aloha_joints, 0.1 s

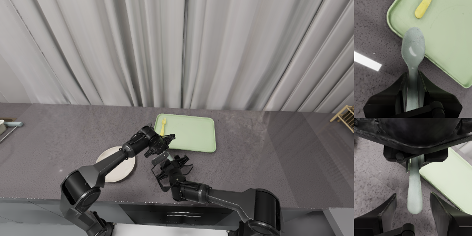R joints 72 91 -62 -63 49 65, 271 18 90, 77 20 -60, 50 -78 38, 51. L joints -38 95 -85 5 62 -75, 324 54 99, 35 -17 -92, 51 -79 34, 14. Camera -103 -18 787, 68 2 -73, 5 -100 2
[-0.655, 1.650, -1.483, 0.088, 1.075, -1.306, 0.14, 1.252, 1.582, -1.080, -1.104, 0.854, 1.135, 0.51]

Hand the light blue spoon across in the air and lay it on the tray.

[-0.655, 1.650, -1.483, 0.088, 1.075, -1.305, 0.00, 1.249, 1.585, -1.084, -1.107, 0.864, 1.140, 0.50]
